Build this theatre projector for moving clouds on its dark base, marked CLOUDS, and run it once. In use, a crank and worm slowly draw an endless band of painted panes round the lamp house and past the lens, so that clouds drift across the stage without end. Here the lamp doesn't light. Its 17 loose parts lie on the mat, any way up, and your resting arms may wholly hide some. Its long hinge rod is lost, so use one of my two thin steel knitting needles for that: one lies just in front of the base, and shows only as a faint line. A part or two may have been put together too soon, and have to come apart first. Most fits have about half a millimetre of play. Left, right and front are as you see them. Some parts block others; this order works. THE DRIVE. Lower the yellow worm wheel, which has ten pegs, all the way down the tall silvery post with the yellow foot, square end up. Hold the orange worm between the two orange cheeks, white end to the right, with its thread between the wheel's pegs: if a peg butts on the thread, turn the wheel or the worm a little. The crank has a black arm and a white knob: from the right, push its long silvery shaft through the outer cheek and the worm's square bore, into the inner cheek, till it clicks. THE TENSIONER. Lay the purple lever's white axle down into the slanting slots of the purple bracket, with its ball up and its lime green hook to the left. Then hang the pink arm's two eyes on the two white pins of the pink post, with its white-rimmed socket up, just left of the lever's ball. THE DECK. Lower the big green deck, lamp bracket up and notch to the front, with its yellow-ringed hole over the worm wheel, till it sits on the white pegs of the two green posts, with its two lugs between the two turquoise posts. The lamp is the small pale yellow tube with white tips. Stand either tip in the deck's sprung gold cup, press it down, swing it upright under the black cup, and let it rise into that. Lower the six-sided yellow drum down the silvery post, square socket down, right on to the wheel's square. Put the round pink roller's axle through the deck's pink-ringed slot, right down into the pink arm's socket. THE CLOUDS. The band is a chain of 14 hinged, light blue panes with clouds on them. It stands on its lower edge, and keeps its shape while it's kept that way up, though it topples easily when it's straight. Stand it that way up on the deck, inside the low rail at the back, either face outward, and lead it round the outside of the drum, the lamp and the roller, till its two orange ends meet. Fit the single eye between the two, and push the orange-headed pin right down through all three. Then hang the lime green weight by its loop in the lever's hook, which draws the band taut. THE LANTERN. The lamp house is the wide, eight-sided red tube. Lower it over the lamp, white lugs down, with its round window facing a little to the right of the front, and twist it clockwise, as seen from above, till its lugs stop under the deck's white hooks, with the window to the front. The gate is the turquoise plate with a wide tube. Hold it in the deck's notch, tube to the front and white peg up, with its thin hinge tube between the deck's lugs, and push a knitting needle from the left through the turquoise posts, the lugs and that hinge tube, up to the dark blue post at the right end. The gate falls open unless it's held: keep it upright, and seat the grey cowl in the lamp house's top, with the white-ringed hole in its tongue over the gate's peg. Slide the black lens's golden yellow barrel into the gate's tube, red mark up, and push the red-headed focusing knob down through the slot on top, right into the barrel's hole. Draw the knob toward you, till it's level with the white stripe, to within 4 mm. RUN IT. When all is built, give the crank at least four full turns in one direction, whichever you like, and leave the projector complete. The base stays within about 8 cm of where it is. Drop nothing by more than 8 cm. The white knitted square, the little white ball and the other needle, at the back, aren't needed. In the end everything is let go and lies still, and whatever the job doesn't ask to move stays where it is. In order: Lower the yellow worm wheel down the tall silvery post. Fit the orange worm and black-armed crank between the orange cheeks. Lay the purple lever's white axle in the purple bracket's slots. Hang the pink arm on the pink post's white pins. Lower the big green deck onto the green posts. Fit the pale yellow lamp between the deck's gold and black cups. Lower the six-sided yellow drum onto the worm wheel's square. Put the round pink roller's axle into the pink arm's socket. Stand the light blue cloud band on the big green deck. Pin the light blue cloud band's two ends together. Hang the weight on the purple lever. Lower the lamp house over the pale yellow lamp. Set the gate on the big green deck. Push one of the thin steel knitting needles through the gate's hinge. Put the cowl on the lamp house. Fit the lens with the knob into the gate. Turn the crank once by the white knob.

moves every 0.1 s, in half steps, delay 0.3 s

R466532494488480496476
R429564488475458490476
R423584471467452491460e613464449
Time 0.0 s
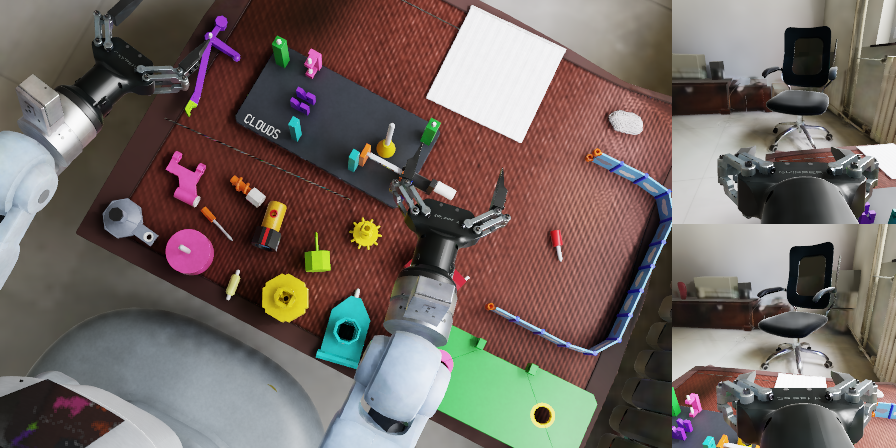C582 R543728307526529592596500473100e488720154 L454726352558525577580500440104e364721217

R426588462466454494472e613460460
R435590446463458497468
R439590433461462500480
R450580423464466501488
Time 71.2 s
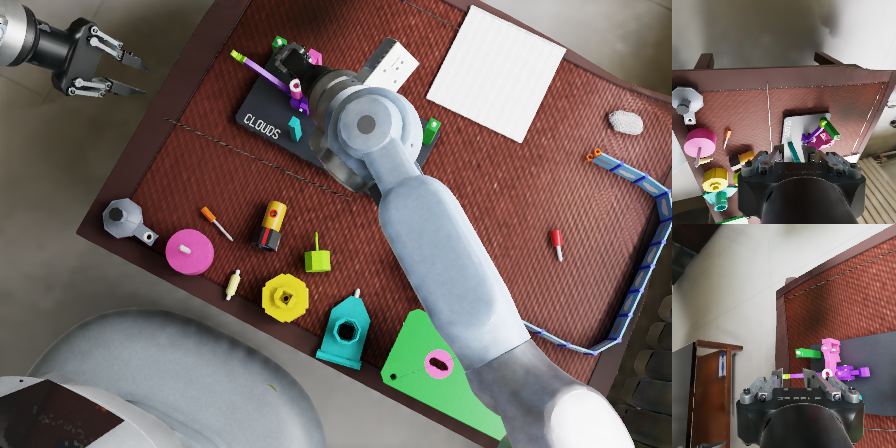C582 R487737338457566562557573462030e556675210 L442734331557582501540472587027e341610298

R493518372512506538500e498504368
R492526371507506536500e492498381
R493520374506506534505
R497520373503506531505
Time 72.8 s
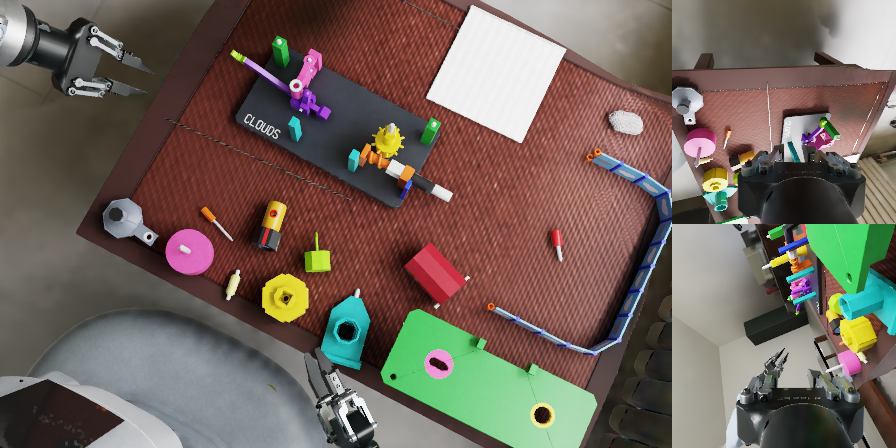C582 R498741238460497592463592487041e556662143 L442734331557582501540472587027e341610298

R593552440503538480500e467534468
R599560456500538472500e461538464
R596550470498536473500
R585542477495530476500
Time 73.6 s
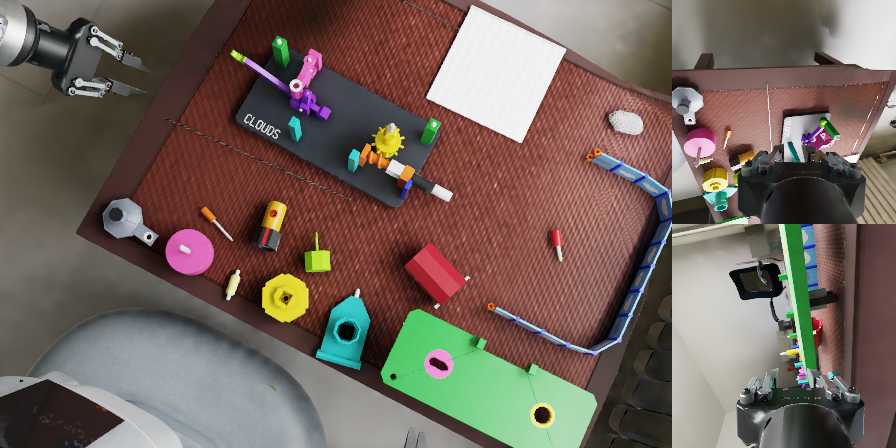C582 R536759216511499599487599502041e545671132 L442734331557582501540472587027e341610298

R553522488497518486500
R532514494497510493500e471514479
R515508499499506496500e476506481
R509502496
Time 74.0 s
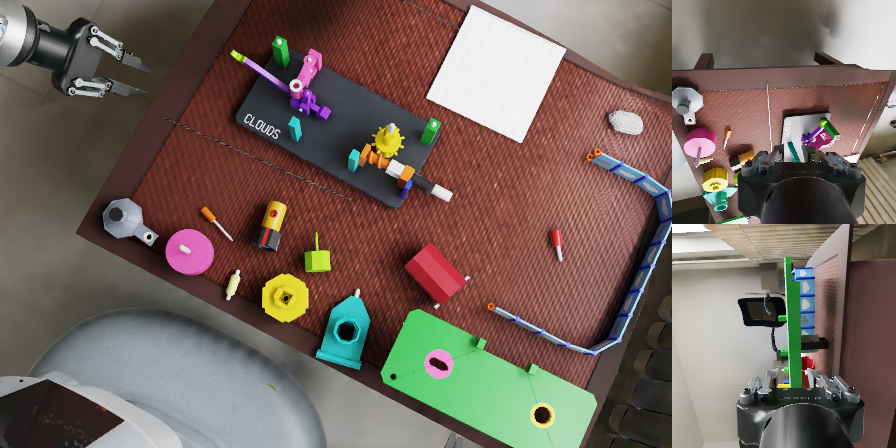C582 R548764214525500597498600501041e540674128 L442734331557582501540472587027e341610298

hold
hold
hold
R506498515
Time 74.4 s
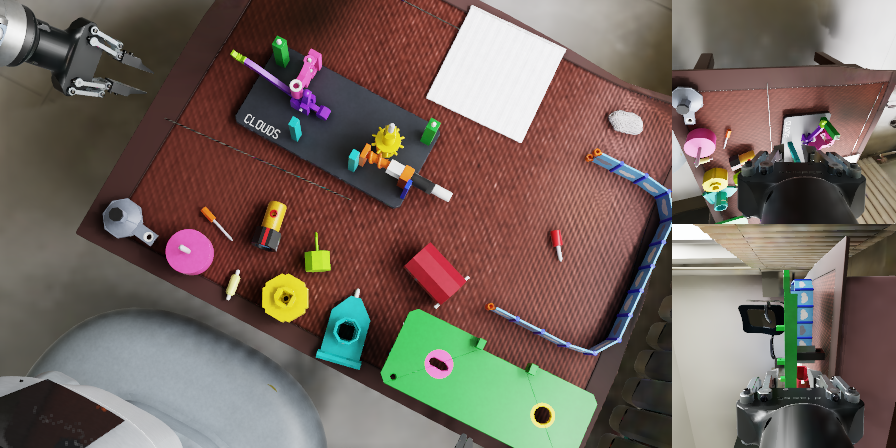C582 R550765214528501596499600500041e537676127 L442734331557582501540472587027e341610298

R510496533
R513494540
R512494538e481508488
R509498531e474508482
R510496522
R504498511500500500460
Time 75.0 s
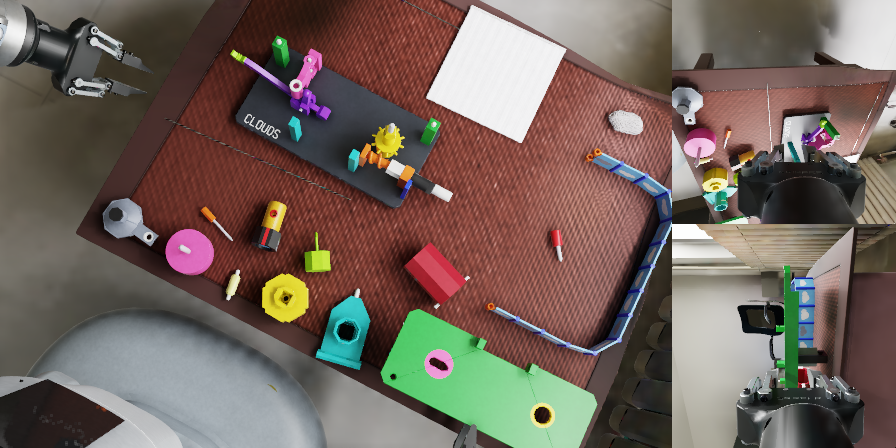C582 R551765221527501596500600499042e537676127 L442734331557582501540472587027e341610298

R500498506500500500460
R500500504500500500471
R501500502500500500482
R501500502500498500482
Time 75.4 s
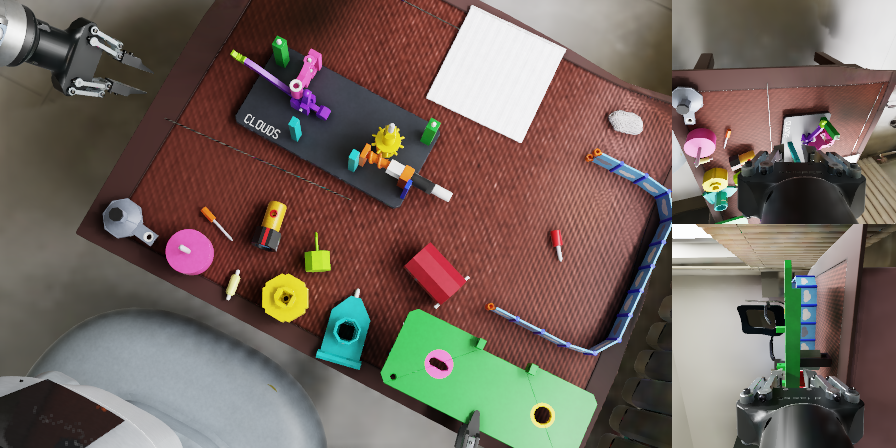C582 R552764223528500596500600500019e535677125 L442734331557582501540472587027e341610298

R501500502500498500482
R501490502
R500480500
R498472501e496480484
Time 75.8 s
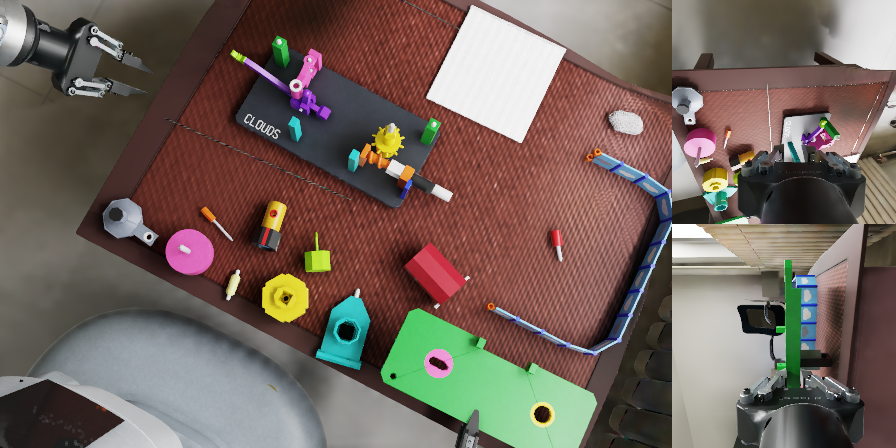C582 R553764223527501596500600500019e535676125 L442734331557582501540472587027e341610298

R499472503e491482482
R500480500
R498490501
R498496501
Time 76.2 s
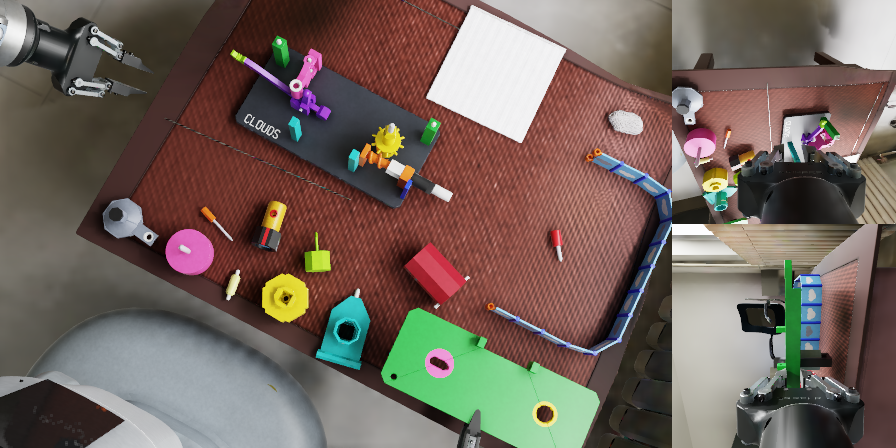C582 R553760223527501596500600499019e535674124 L442734331557582501540472587027e341610298

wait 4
R484476536503490484490
R468454570503478469490
R465442588506474464490
R460444588506474464490e519496516
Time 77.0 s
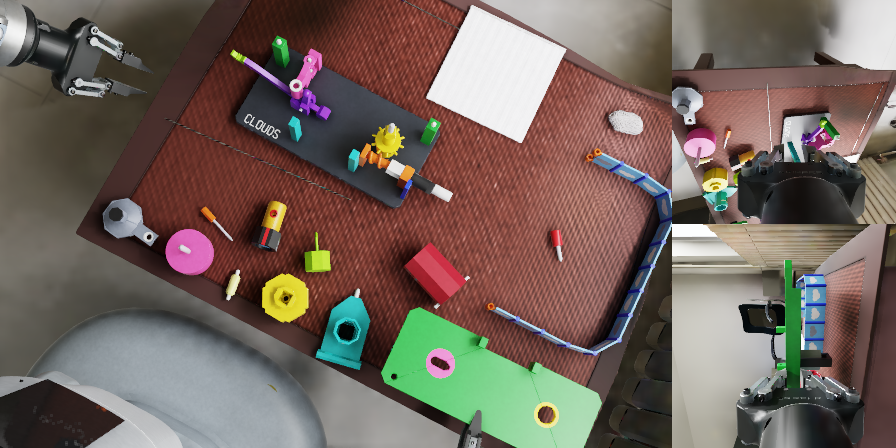C582 R550757227522499598508600500019e536673124 L442734331557582501540472587027e341610298

R452446582506472464490e516496515
R453442580506474459490
R450442577507474457490
R440444574507472457490
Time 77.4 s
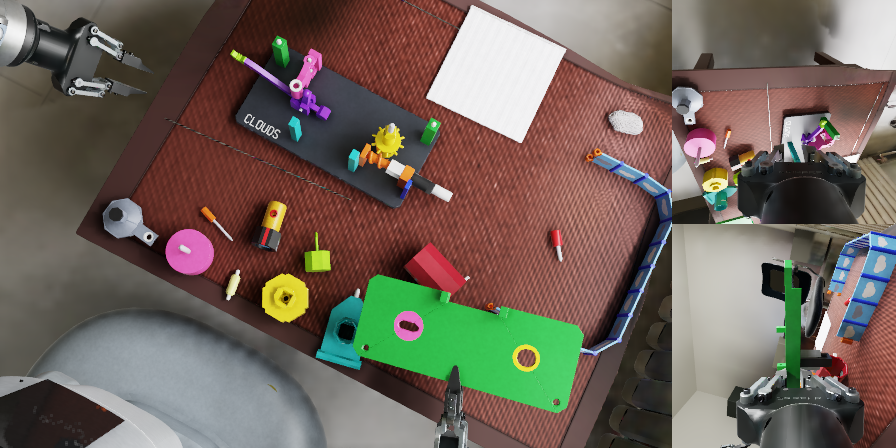C582 R540746245500493600535593507019e541671128 L442734331557582501540472587027e341610298

R434450568508474454490
R430450565510474452490
R430456558509476450490
R435460554511478449490e507498508
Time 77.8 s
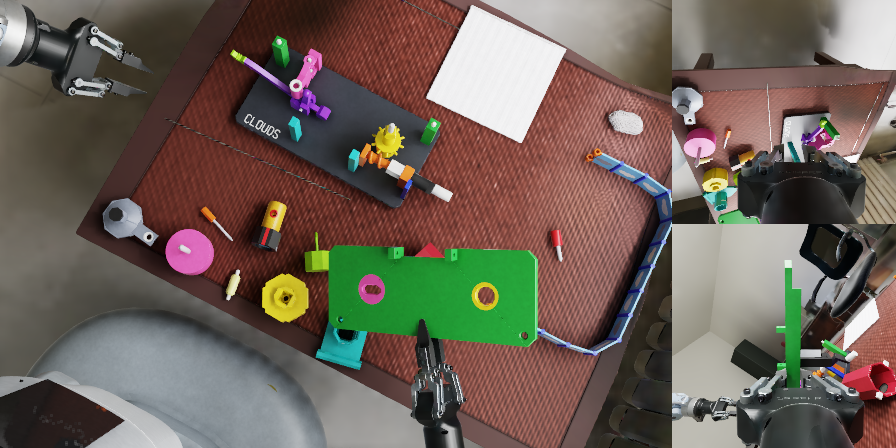C582 R529737257479492598560578519019e546669132 L442734331557582501540472587027e341610298

R435466550511478451490e499508503
R443468547511482451490
R446472544513484448490
R448474543515484449490
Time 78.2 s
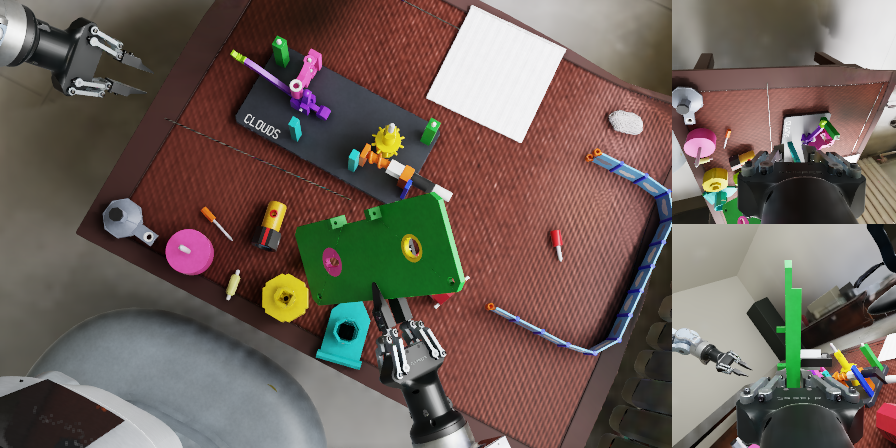C582 R514731268460499592580549536019e549667136 L442734331557582501540472587027e341610298

R453478541515488449490e495520504
R460478541517490449490e491524504
R469474542522492449490
R473476542524492450490
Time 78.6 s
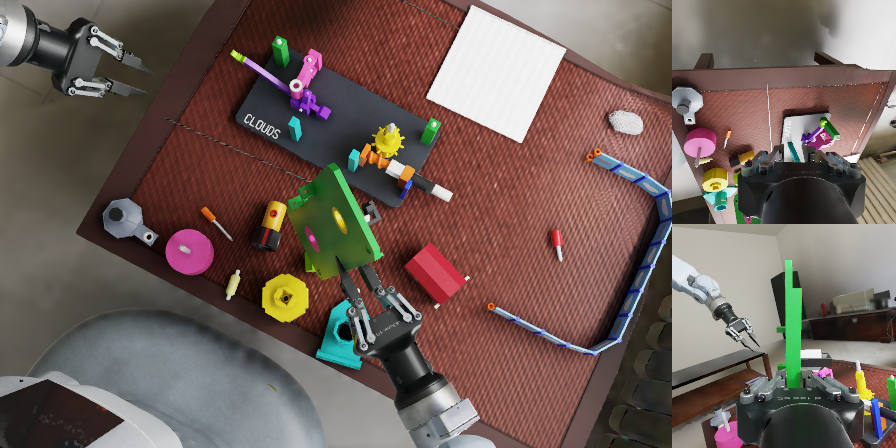C582 R502728277450511586587506550019e550670138 L442734331557582501540472587027e341610298

R478472544525496452490
R483472545527498452490
R486466544531496452490
R488464543532498454490
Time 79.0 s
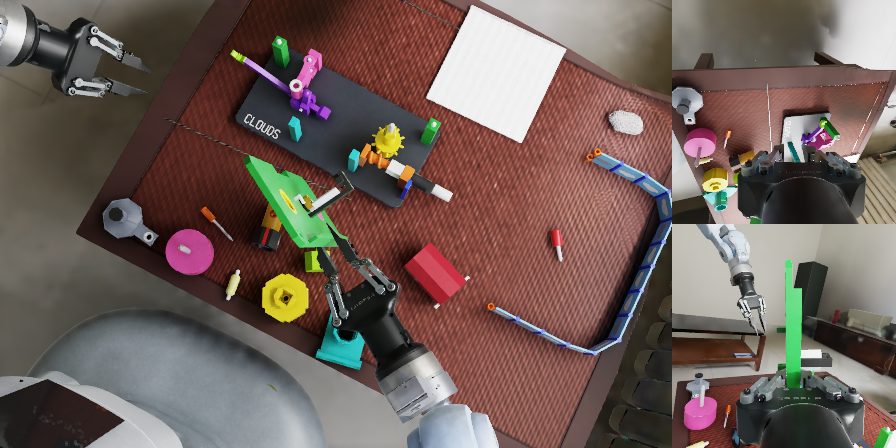C582 R497725285451517586578464552019e548675139 L442734331557582501540472587027e341610298

R490464542534498455490
R488462537538496458490
R489468532538496460490
R487474528536494461490
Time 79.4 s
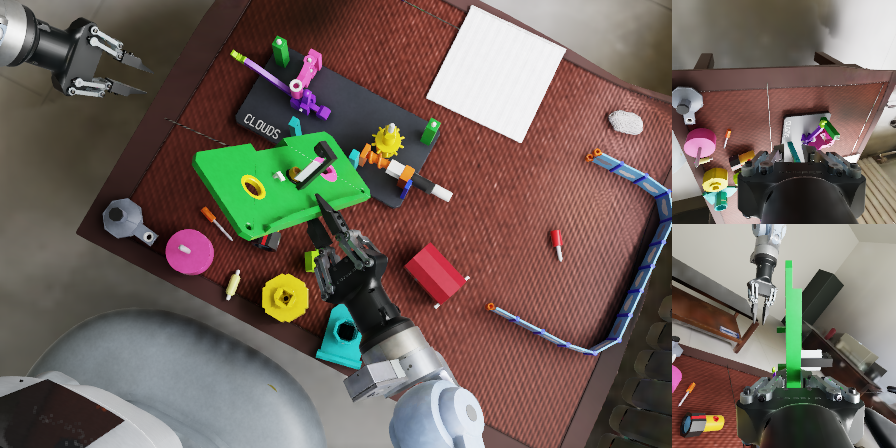C582 R494719293454513588556428540019e546681142 L442734331557582501540472587027e341610298

R484484519537490463490
R483494513540486464490e478542521
R484530497536480465490e485538527 L535478468495506504500
R489552489532476467490 L570456435488512509500
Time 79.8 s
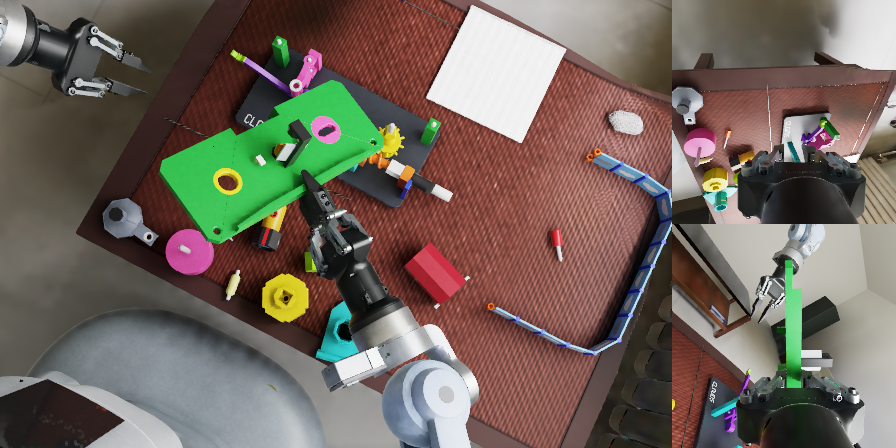C582 R490715297451504587531408522019e543688145 L442734331557582501540472587027e342609299

R500578477519474471490 L594438420486518509500
R506590470511474479490 L588442422486518509500
R511556483505488490490e526488531 L586444423486518509506
R509516501e531476520 L586444423485516510506
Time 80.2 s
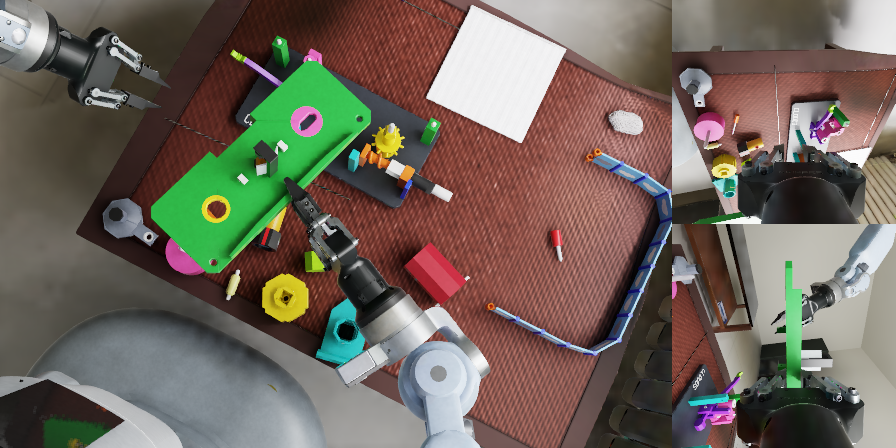C582 R486727292434500575502400502019e542693151 L455726319551585489547482586027e352604301

R501494502 L588444426486516509500
R498494501 L586448427486516509500e582482514
R500494500 L558466450492510507500e553494510
R501494502e520482514 L533482475497504503500
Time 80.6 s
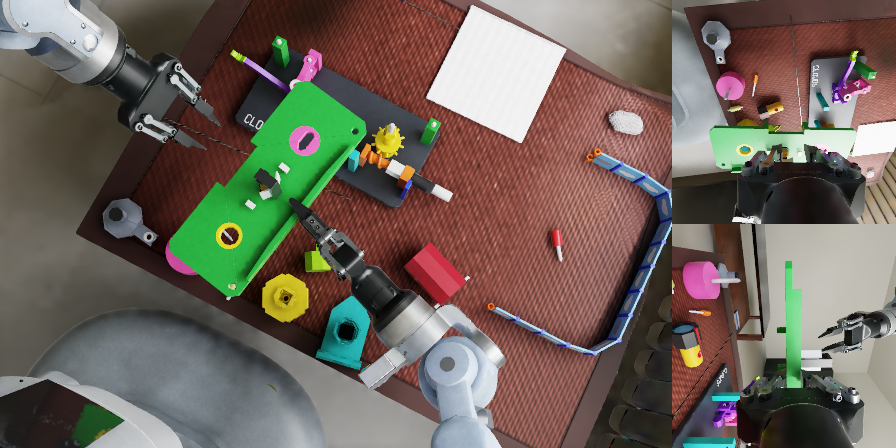C582 R487732291432502573499400501019e545692155 L470716304544586476557495582032e365598304

R501496502e520482514 L509494490
L503498497
hold
hold
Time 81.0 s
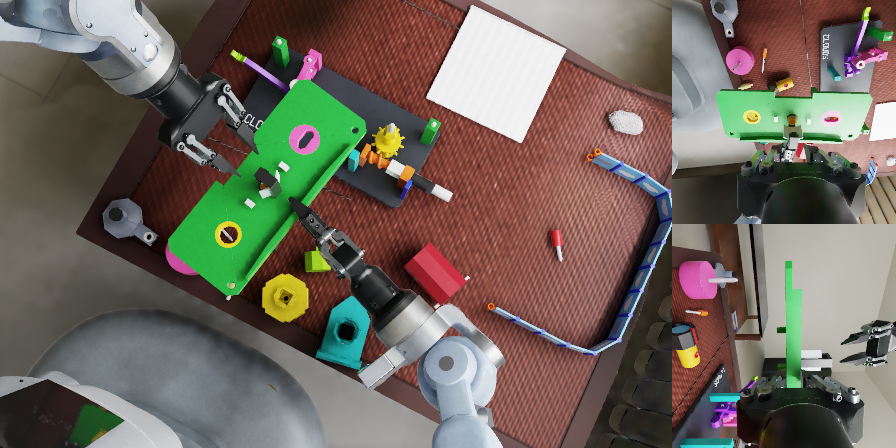C582 R487732291432501573499400501019e547690156 L478711297540587470560500580033e374596306

hold
hold
hold
hold
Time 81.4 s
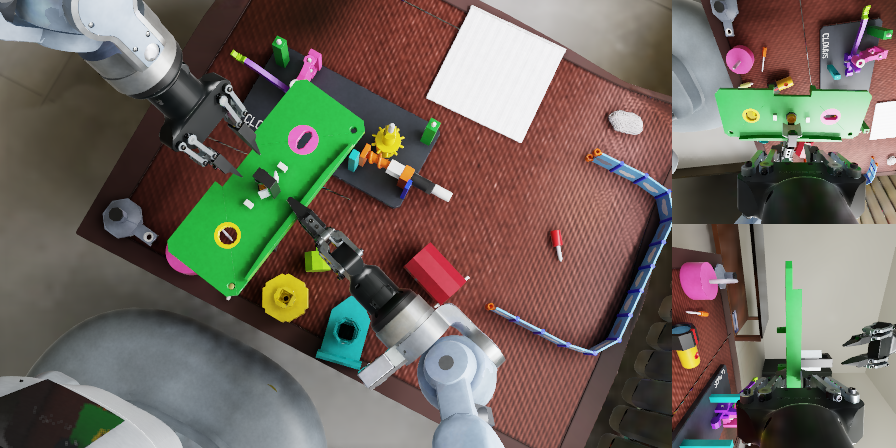C582 R487732291432501573500400501019e547690156 L478711298540587470560500580033e374596306

hold
hold
L509516495497502499500
L516528492
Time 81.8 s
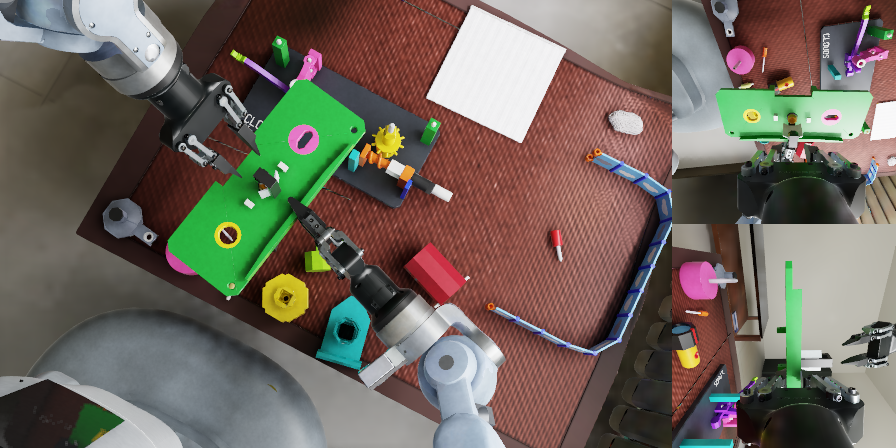C582 R487732291432501573500400501019e547690156 L479711297540587470561500580033e375596306

L512526493
L511518494
L511518494
L510516492
L509512495
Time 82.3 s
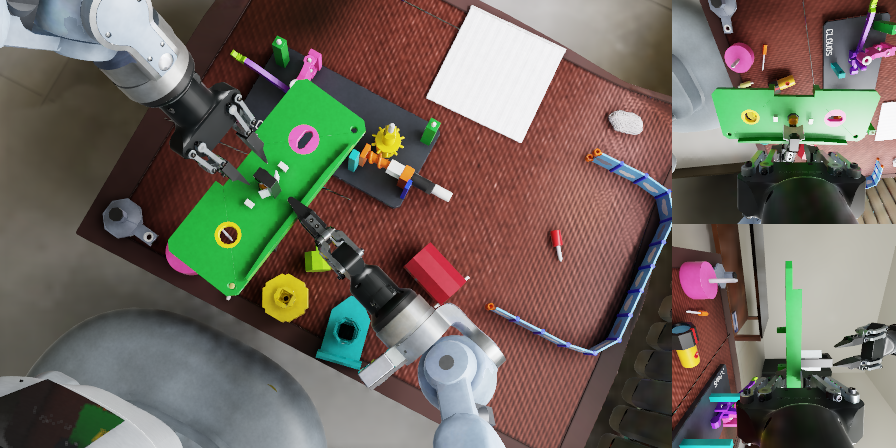C582 R487732291432501573500400501019e547690156 L481716296539586469561501579033e378598308

L507512497
L507512497
L507512495
L507510495
